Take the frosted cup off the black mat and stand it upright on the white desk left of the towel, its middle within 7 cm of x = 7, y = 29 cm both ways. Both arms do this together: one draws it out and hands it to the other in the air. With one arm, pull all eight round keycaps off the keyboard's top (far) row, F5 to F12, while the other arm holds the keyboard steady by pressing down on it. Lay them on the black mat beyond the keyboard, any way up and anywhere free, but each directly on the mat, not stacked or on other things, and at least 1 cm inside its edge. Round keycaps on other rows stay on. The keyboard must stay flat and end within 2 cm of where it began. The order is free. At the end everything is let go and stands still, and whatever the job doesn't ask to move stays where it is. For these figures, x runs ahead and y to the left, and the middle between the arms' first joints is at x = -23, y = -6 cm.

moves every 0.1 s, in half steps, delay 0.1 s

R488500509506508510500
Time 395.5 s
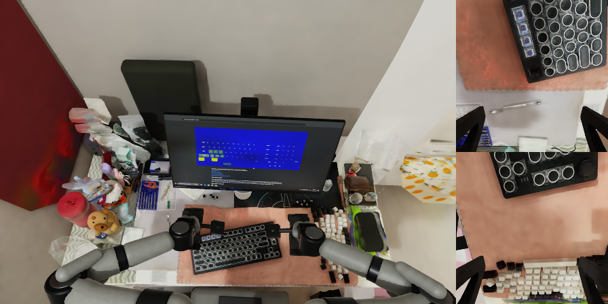C561 R555777319500600501503499600089e608690262 L466774324500600503494503400089e408689271

R475500515513516521500
R465502526519524531500
R457506524522528537500e509512488
R453506526524530539500e506508490
R457504530524532539500
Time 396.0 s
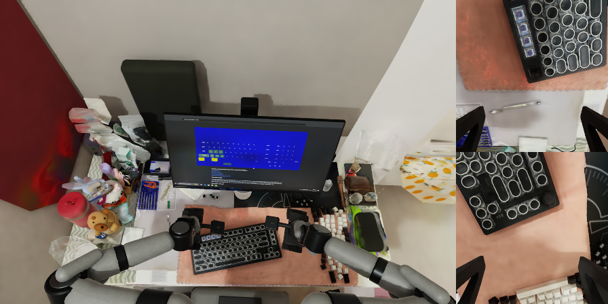C561 R546776326478596520523485596089e610694260 L466774324500600503494503400089e408689271

R466506536526534539500
R463510530524532539500
R463514528522532539500
R462512534524534539500e496542508
R460514534526532539500e491554514
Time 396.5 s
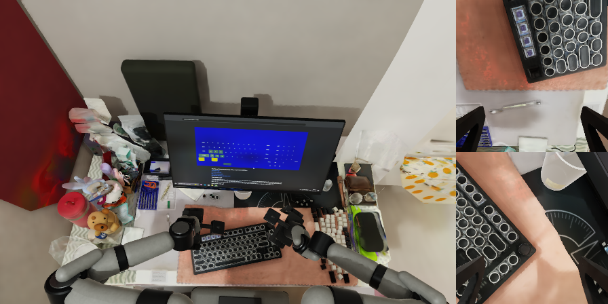C561 R537777336458575551556477580089e611702258 L466774324500600503494503400089e408689271

R451514530526530541500
R452514536526532541500
R453520532524530541500
R447526522522530545500e438714415
R439536515520532547500e402702412
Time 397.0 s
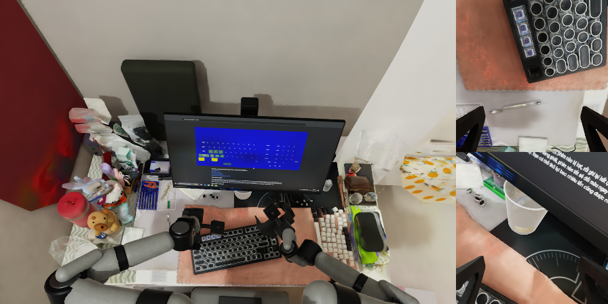C561 R529778348457542580582482554089e606728256 L466774324500600503494503400089e408689271

R443538519516528543500
R452526534518524535500
R470512543513514519500e411574482
R478510539504506510500e427554487
R487510521
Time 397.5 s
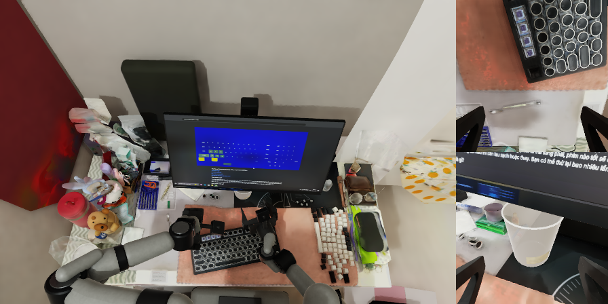C561 R518785356465519592593499536089e585760244 L466774324500600503494503400089e408689271

R492506504
hold
hold
hold
hold
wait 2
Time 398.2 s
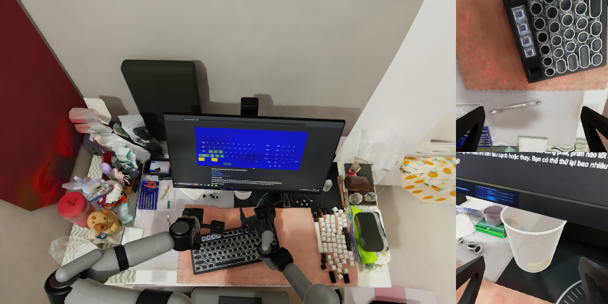C561 R517785357465518592593500536089e580763244 L466774324500600503494503400089e408689271

hold
R493510522
R486522545
R479526563e433530529
R473512573e421530532
R475510563
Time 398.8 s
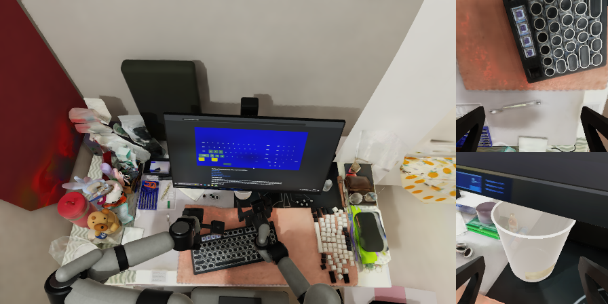C561 R515791366465519592593499536089e573766248 L466774324500600503494503400089e408689271

R476514549
R484502537
R489494529e462508510
R495494514502500500495e472508497
R496500502500502502495
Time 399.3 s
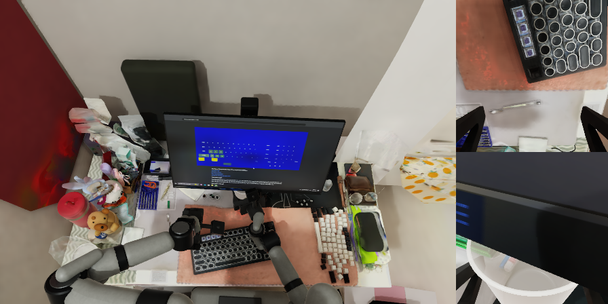C561 R511792377465518592593499536088e562769255 L466774324500600503494503400089e408689271

R496504496498500500495
R496502496500500500495
R496502496500500500495
R496502496500500500495
R496502496500498500495
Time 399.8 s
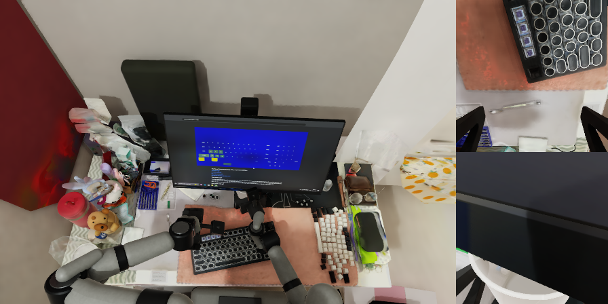C561 R511792377465518592594499535081e561769254 L466774324500600503494503400089e408689271

R496502496500498500495
R498500498500500500495
R498500500500500500508
hold
hold
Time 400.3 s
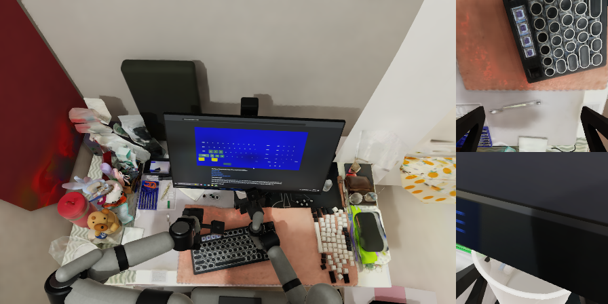C561 R511792377465518592593499536078e561769254 L466774324500600503494503400089e408689271

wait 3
R500490492500496500500 L509490516498500496489
R499480482500494500500 L519478531496500492489
R500484452498492500500 L532466551493498488475
R495490430500490502500 L541460558489498486481
R494504418498490500500e519506425 L549460564489500484475e528498547
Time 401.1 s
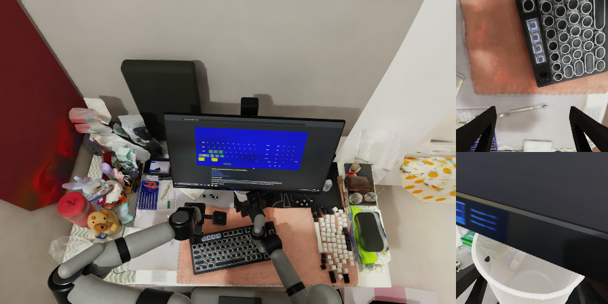C561 R510790371462518591592499539078e564769250 L470770331506600499495499400062e410690275

R498506416498490500500e516502423 L555464560491500484485e532502549
R498496420500490500500 L567472555493500488486
R503492426500492498500 L578486546493502488494
R491466438500490498500 L586500532494502490500
R484446451500490500500 L585506528496500492500
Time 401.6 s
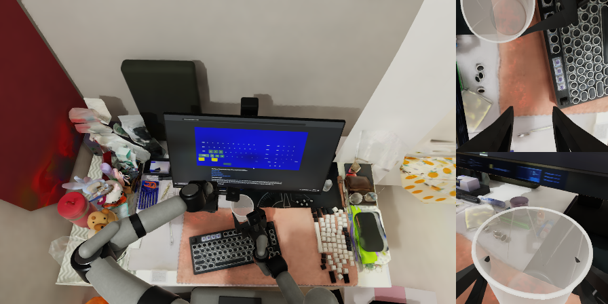C561 R508789351454519587588500547078e571768234 L485764345517598492496493400036e418693288

R478450455502490500500e517490473 L577510522496500492500
R482464459502492500500 L567510521496500494500
R484486461 L545508514
R489488470500496498500 L532506509498500498500
R495490486 L516502503
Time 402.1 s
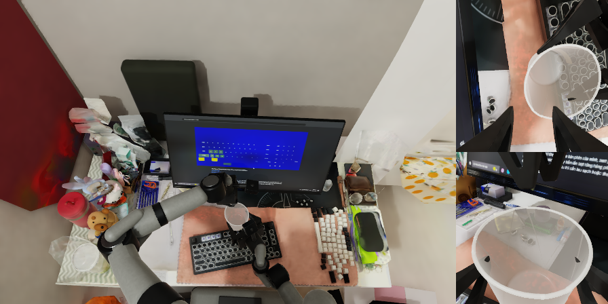C561 R503780340447519583584500554078e575766228 L501765350521597490495490401036e428700297

R502494498 L502502502
R504496502
R504494502
R504494502
R504496502
R504496502
R502498502
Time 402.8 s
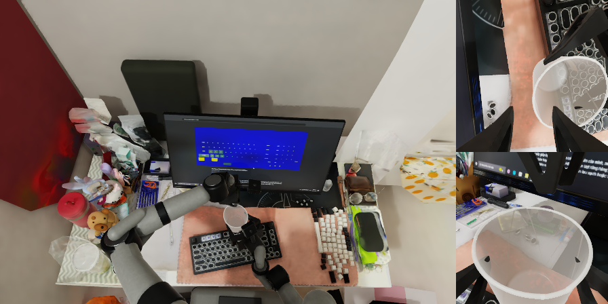C561 R503779339447519582584500554078e575765227 L502766350522597489495490401036e430701298

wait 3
L504520498500500500495
L508540494500500500495
L512548491498500498494
L511544487
L508530494
L508522494
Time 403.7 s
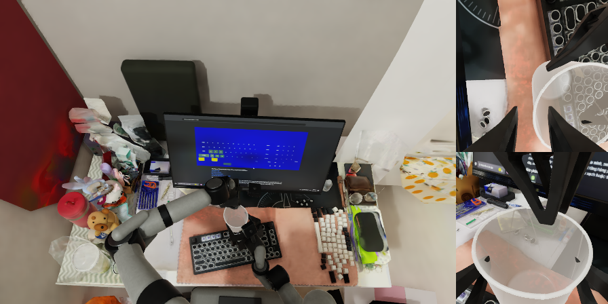C561 R503779339447519583584500554078e576765227 L503774349523597488497488401028e430705299

L508510498502502500495
L506506498502502500495
L504504498502502500491
L502504498502502500491
L502504498502502500491
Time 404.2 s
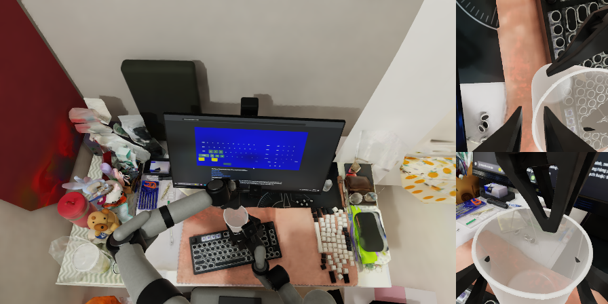C561 R503779339447519583584500554078e576765227 L504775349523597488496489401017e431707299

L504502498502502500493
L502502498500500500494
L502500500500500500495
L502498500500500500495
hold
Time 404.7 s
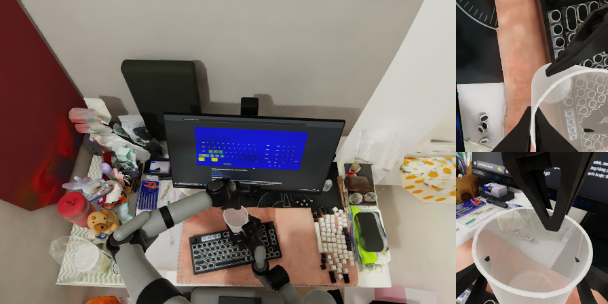C561 R503779339447519583584500554078e576765227 L504776348522597488496489401003e431707299

hold
hold
L502500500500500500506
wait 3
R500500500500500500514
R500500500500500500512
R500500500500500502507
L494502500
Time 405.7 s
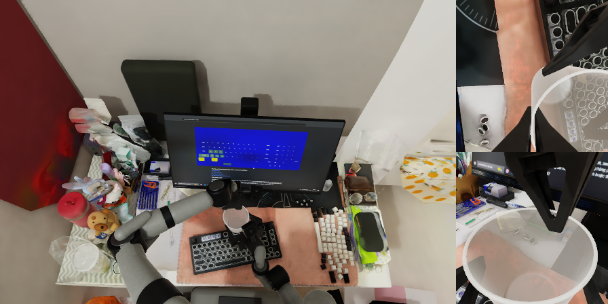C561 R503779339447519583584499554089e576765227 L505776348523597488496489401003e431707299

L494500500
hold
R511496481 L496500500
R520492465
R532492448
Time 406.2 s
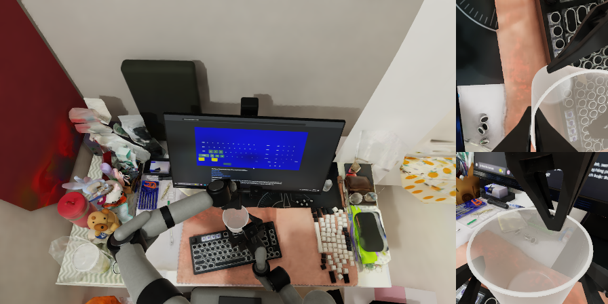C561 R504779337447518583584500554089e578763226 L504776348523597488496489401003e431707299

R537492442
R532494450
R524496465500496494500
R515492485
R506498494
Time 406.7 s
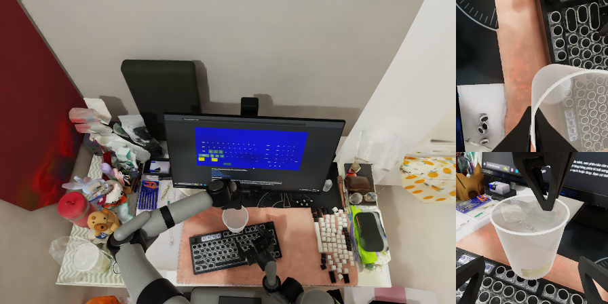C561 R511777326447519583584500554089e596751228 L504776348523597488496489401003e431707299

hold
hold
hold
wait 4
R502502504496494490500 L474498497
R506504506491486480500 L448496494
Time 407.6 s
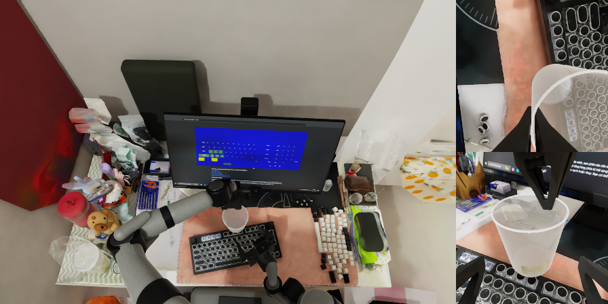C561 R511777325446520582584500555089e598747231 L503776348522597489496489401003e429706298

R515504513489478468490 L403494490
R519506515488472461490 L379494484
R519506515488470459488 L365496478
R515506513486468461494 L364506470
R515506511484468461490 L370508464
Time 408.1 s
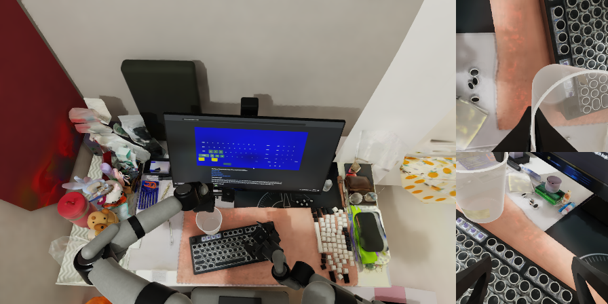C561 R515779328441545567569485571074e607731247 L478774345522597489495490401003e415698285

R515504511484470461493 L370508464
R515506511482470461489 L372510464
R513508511482470463493e493448560 L372510464
R511508516486470465490e487444567 L372512464
R523508523486470461494 L366514466
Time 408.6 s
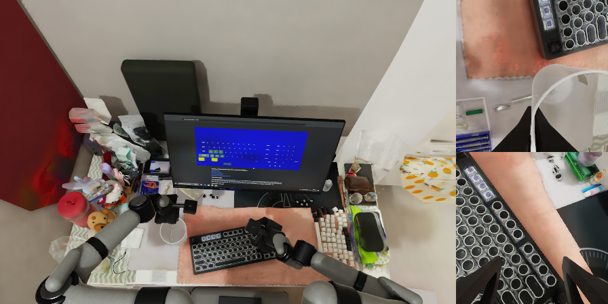C561 R518782329446574541541480589057e608720260 L447776335522597488494489401003e405687267

R519504527488470461490 L393532475
R513510517486470461493 L423548482
R513516513484470461489 L465554490
R515514517484472461493e461454564 L482550493
R517512521486472461490e455452564 L492536500
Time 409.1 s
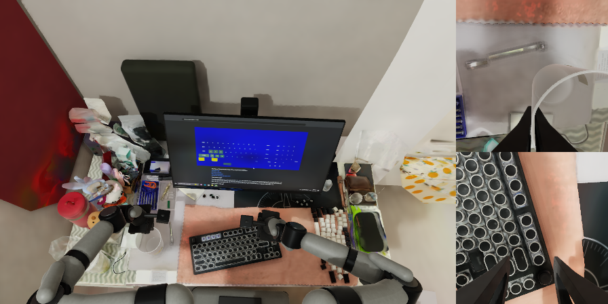C561 R524786332468593518509484598039e602711274 L426785330522597488496489401003e404685261

R517512521486470461493 L498526502
R515510519488474466492 L500514504
R509510516489478470495 L500508504
R504508510491484478495 L500504504
R502504508495488484500 L500502504
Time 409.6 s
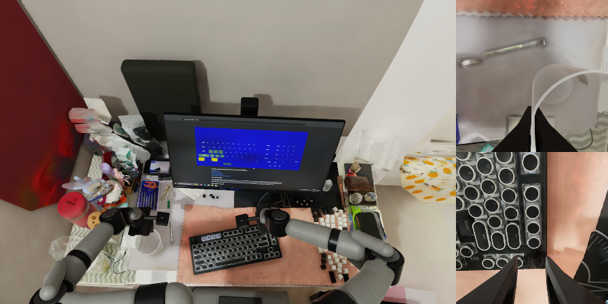C561 R528790335495600502485497599026e592702286 L425789329522597488496488401003e403687262

R502502504498492492500 L500502504502500500523
L500502504502500500523
L500504502500500500514
R504502500 L502502500
R504502500
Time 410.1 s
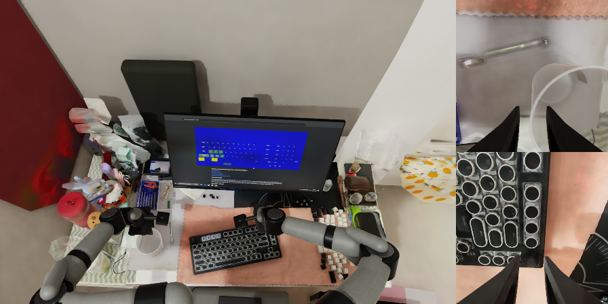C561 R528791336499600501481499598024e590701288 L425789330522597489496489401024e403687263

hold
hold
hold
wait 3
R500502502 L494468502
R500506500 L488434507
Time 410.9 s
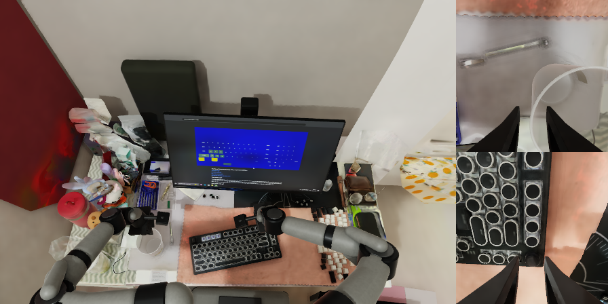C561 R528791336500600501480499598024e589701289 L425789330522597488496489401024e403687262

R500510500 L538438488512502489495
R498512500 L591460470523502479495
R498512500 L625496442521504473491
R496514498 L623510440519502475491
R496516498 L620508446521500475492
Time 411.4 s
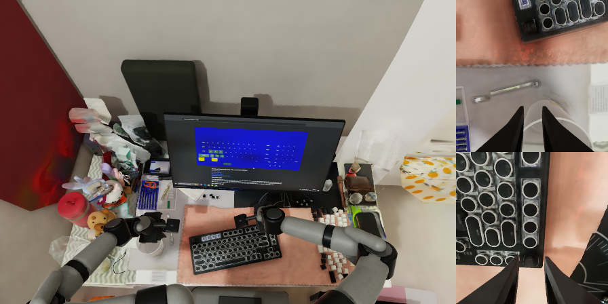C561 R529792337500600500481500598024e589702289 L443780323535594501494503400014e404680255

R496516498 L624510444521502475495
R496514500 L618532447517502477495
R496514502 L614550451515502479495
R496514502 L592562458511502483500
R496514500 L578562464507502486500
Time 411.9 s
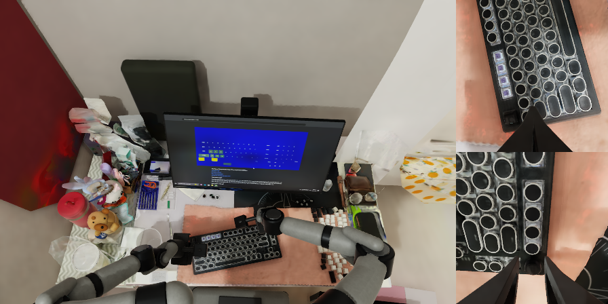C561 R529795336501600499481501598024e588704289 L471788311553584516495522402000e403685256

R496512500502502502500 L551548480504500492500
R496510502 L533540482502500494500
R496508504 L520526491
R496506504 L514520491e507514516
R496504504 L508510494e507502512
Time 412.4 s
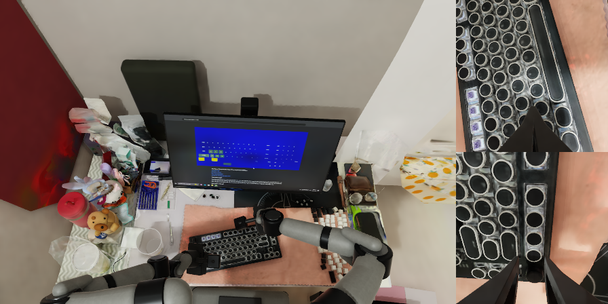C561 R529798336500600499481501598024e588705289 L482798306558579518495525403000e403697261

R496502504 L500500508
R498502506 L501494512
R498500506 L498498506
R498500504 L498498504
L498500504
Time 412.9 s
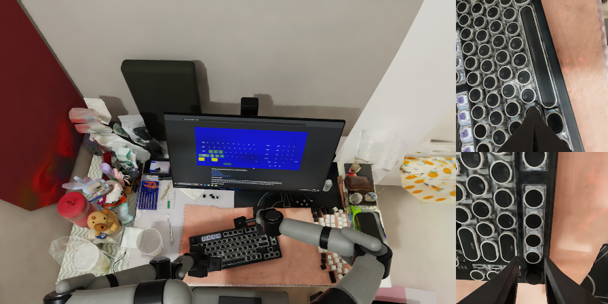C561 R528798336500600500481500598024e588706289 L483798305558579518495525403000e404698262

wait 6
L500502500
hold
hold
hold
hold
L498504498
L498506498
L496508498
L500508496
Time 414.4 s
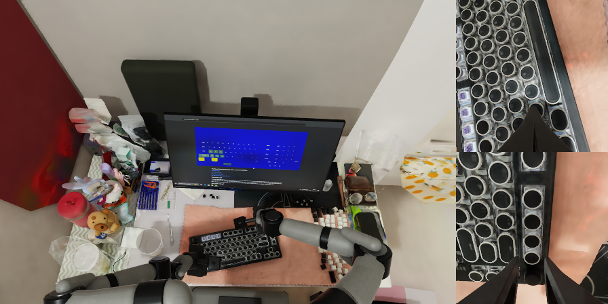C561 R528798336500600500481500598024e588706289 L482799306558580519496526403000e404698263

L500508494
L500508494
L500508494
L500508494
L500508494
